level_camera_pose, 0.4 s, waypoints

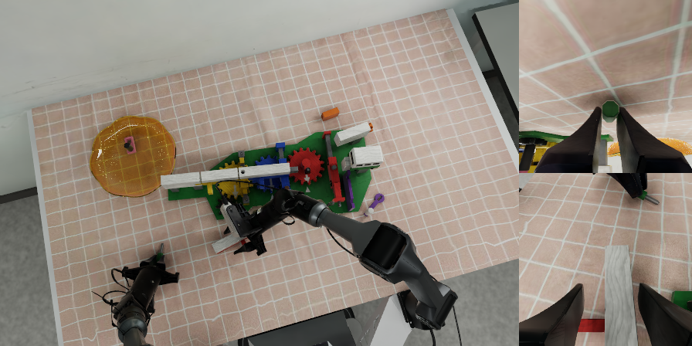R -69 1132 111, -63 69 -36, -47 3 88, 53. L -275 1159 63, 5 80 59, -99 -1 11, 14. Camera 1180, 0 97 26, 100 0 0
R483783278437569464453503588053 L431790266505580559401499511014

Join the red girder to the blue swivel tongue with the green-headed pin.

R482784279436569466453501589052 L431790266506580559401499511000
